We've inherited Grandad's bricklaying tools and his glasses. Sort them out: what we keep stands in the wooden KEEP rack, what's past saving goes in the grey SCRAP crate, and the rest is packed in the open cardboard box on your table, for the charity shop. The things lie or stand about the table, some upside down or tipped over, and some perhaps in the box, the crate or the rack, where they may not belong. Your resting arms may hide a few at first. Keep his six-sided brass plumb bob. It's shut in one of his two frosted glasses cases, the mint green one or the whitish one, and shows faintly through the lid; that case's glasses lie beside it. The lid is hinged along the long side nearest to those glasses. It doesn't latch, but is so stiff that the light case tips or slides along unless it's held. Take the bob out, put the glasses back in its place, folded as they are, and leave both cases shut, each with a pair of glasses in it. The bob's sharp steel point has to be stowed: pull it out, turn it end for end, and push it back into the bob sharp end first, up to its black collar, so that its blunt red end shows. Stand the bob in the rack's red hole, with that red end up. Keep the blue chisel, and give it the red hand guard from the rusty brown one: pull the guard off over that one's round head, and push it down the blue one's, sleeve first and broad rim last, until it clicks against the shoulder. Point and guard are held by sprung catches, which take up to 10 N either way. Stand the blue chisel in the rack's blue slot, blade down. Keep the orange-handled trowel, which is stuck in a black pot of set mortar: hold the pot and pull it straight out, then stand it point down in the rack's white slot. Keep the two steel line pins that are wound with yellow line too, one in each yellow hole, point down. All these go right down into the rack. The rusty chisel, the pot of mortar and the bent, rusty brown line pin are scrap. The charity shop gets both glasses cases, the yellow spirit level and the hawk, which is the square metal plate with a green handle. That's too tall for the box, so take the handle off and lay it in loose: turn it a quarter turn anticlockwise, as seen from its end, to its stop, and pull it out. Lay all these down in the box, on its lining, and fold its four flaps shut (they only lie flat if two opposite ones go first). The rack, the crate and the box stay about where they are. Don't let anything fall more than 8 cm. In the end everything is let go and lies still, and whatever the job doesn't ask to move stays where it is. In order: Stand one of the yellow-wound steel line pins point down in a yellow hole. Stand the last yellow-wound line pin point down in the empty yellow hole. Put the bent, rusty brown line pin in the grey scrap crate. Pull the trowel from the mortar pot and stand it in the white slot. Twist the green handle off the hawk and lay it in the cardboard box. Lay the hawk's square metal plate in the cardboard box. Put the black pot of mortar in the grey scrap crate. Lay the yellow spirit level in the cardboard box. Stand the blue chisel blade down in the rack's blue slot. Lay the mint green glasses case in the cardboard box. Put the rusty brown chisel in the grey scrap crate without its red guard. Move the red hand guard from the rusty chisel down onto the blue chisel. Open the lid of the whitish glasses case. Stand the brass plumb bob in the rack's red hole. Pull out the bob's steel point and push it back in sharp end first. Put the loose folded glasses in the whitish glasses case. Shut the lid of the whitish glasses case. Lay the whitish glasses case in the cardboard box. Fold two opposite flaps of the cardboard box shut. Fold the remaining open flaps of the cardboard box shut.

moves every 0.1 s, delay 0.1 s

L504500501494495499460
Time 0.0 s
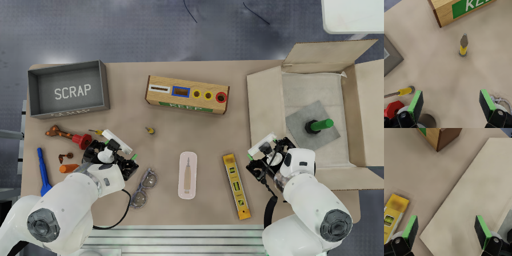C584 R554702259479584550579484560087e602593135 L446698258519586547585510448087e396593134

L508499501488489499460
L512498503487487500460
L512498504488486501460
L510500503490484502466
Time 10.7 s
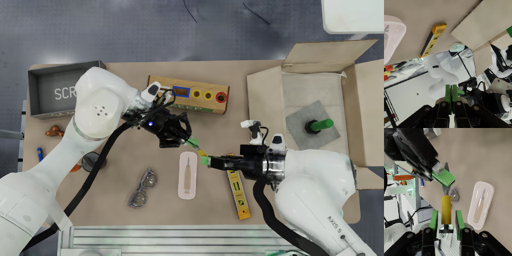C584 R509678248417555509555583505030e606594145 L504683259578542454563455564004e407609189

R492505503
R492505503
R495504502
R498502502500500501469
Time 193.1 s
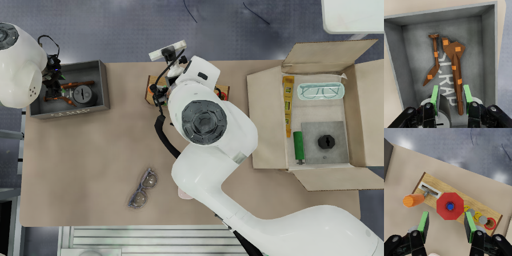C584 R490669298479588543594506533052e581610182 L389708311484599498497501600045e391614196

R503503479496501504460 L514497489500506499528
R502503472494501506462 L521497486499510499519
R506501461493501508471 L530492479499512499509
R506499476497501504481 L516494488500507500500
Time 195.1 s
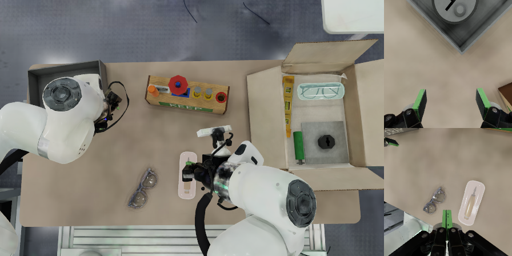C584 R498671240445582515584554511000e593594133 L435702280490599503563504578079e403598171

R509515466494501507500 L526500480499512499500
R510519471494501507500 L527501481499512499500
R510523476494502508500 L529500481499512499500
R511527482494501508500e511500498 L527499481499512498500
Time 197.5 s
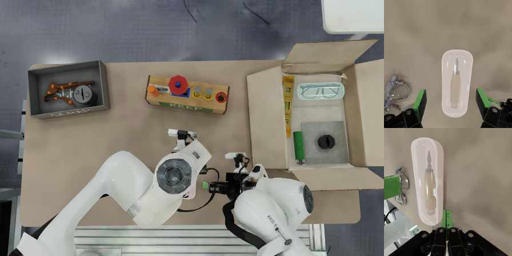C584 R509719226430571504571570496000e592595148 L493709240500600500600500499079e413597164

L506505498500503500500
L506504497
L506504497500502500500
L505503498
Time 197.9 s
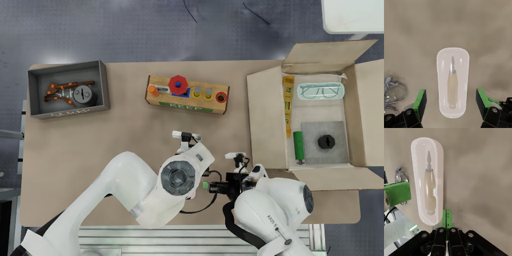C584 R509719226430571504571570496000e592595148 L495710239500600500600500496079e413598165

L503502500
hold
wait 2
R497502500 L501506501
R495505500 L500513500
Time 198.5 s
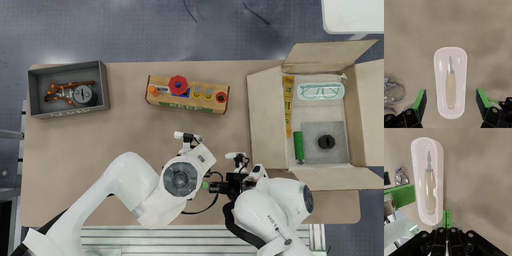C584 R509719226430571504571570496000e592595148 L496711239500600500600500495079e414598166

R493507500 L500517500
R492507502 L500515500
R494504502 L500507501
R495504502 L501507500
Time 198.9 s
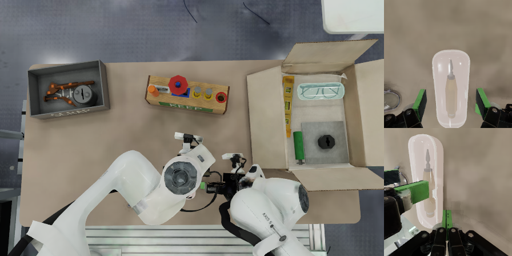C584 R507721226430571503571570496000e591595150 L496717239500600500600500495079e414599169

R496504502 L501508500
R495505502 L501510500
R496503502 L500506501
R498502501 L500501501500501500460
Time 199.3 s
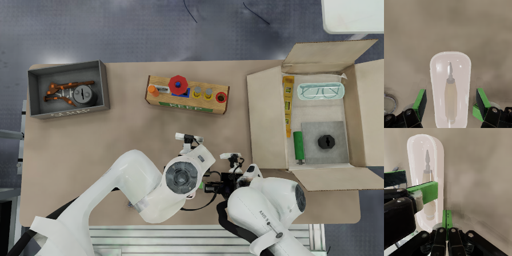C584 R506722226430571503571570496000e590595152 L496720239500600500600500495079e414600171

L500500500500501500460
L500500500500500500460
L500500500500500500460
L500500500500500500460
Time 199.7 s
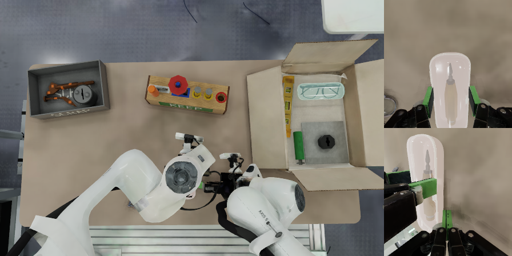C584 R506722226430571504571570496000e590596152 L496720239500600500600500495058e414600171

L500500500500500500460
L500500500500500500460
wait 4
R497500500
R494500501
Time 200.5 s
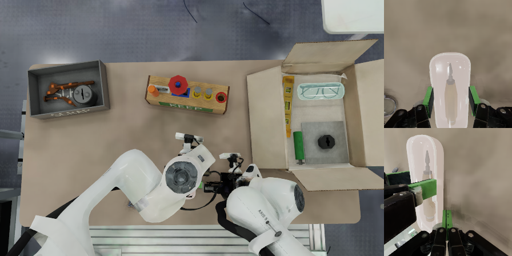C584 R505722226430571504571571496000e590596153 L496720239500600500600500495058e414600171

R492500501
R492500501
R495499500
R496499499
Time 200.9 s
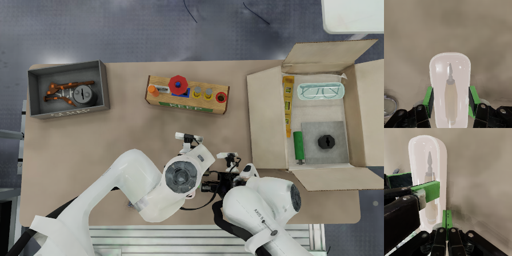C584 R503723226430571504571570496000e589596154 L496720239500600500600500495058e414600171

R497499499
R497499499
R497499499
R497499499
R497499499
R497499499
R497499499
R497499499
R497499499
R497499499
R497499499
R497499499 L501498499500500494490
R497499499 L501497499499500489490
R497499499 L501496499499500485490
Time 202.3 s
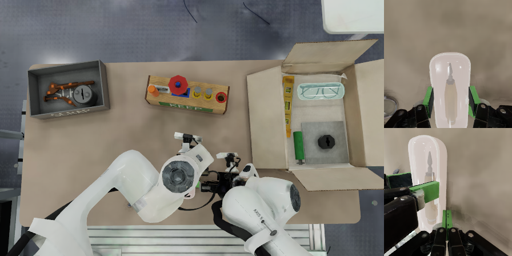C584 R503723226430571504571570496000e589596154 L495720239504600500600496495058e413599170

R497499499 L501496499499500486490
R497499499 L501497499499500486490
R497499499 L500497499499500486490
R497499499 L500497499499500486490
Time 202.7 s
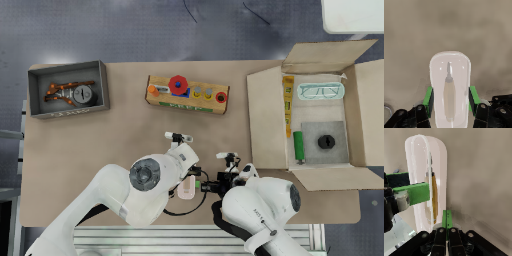C584 R503723226430571504571570496000e589596154 L495718239524597499597476495058e412597164

R497499499 L500497499499500487490
R497499499 L500497499499500487490
R497499499 L500497499499500486490
R497499499 L499497499499500486490
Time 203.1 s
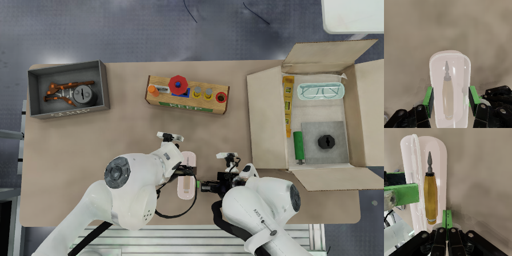C584 R503723226430571504571570496000e589596154 L495717239542591498591458495058e412596160

R497499499 L499497499499500486490
R497499499 L499497499499501487490
R497499499 L499497499499501486490
R497499499 L499497499499501486490
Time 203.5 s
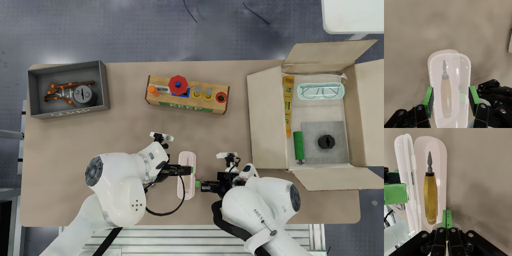C584 R503723227430571504571570496000e589596154 L494716239558581497581441496058e411595158

R498499499 L499497499499500486490
R498499499 L499498499499500487490
R498499499 L499498499499501486490
R498499499 L499498499499501486490
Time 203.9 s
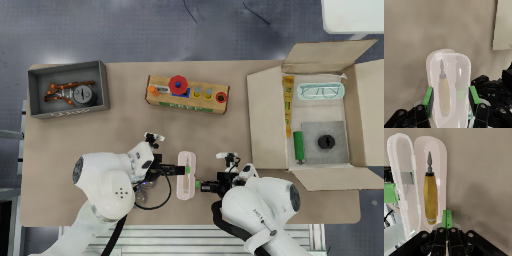C584 R503723226430571504571570496000e589596154 L493715239573569496569427497058e410595160

R498499499 L499498499499501486490
L500499499500500492490
hold
L502500499
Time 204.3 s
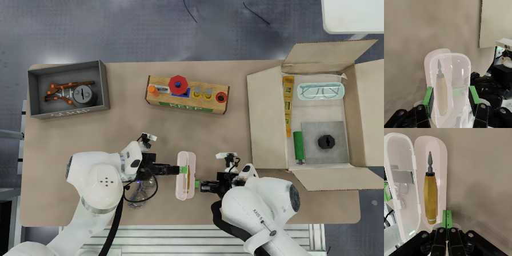C584 R503723226430571504571570496000e589596154 L492714239582557496557418497058e407596163

L502500499
L502500499
L502500499
L502500499
L502500499
L502500499
L502500499
L502500499
L502500499
L502500499
R502492499500500503500 L502500499
R506484499500500505500 L502500499
R499482500500500505500 L502500499
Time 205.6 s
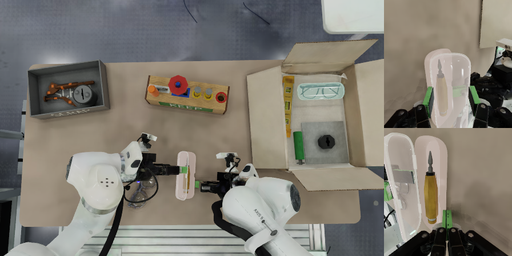C584 R503721226428570504569572496000e589596154 L492714239582558496557418497058e408596163

R491488501501500502500 L502500499
R485501501
R484505503 L498500501
R493505503500501500518 L498500501500500500514
